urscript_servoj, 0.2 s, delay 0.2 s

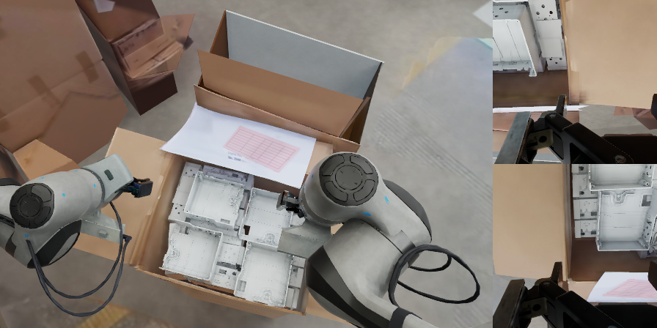R joints 62 -28 -39 -154 -34 136 59, 385 -145 412, 17 -3 -99, 17 98 0, 88. L joints -20 -1 31 -162 45 196 -24, 467 287 333, 50 -8 -86, 18 98 1, 88. Camera 151 -24 1148, 42 3 -91, 8 -100 0
servoj([1.0797, -0.4868, -0.6837, -2.6953, -0.6015, 2.3697, 1.0346]) # right
rq_move(0) # right
servoj([-0.3462, -0.0124, 0.5492, -2.8342, 0.7772, 3.4126, -0.4185]) # left
rq_move(0) # left

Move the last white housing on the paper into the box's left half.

servoj([1.0905, -0.4811, -0.6867, -2.6896, -0.6035, 2.3677, 1.0490]) # right
